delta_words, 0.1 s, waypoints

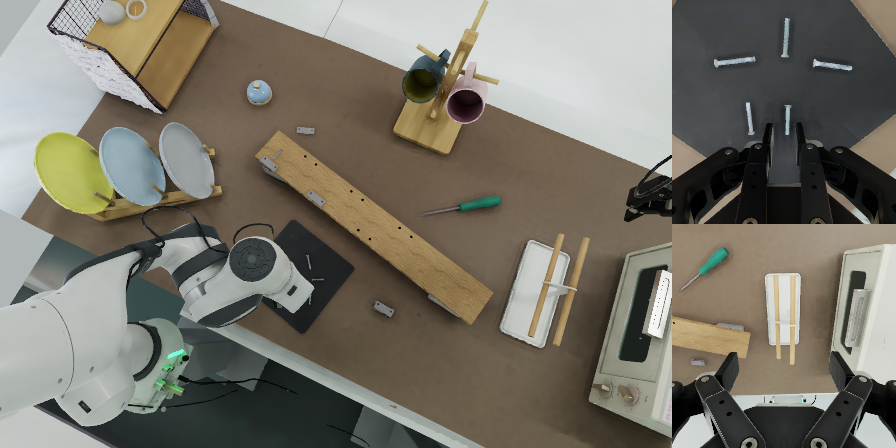R 490 598 148, 2 100 -7, 91 -5 -41, 88. L -123 954 106, 1 100 1, 9 1 -100, 22. Camera 979, 0 97 25, 100 0 0

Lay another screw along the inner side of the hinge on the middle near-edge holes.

L right 8 down 12 near 2 tipnear 1 cw 1 close 1
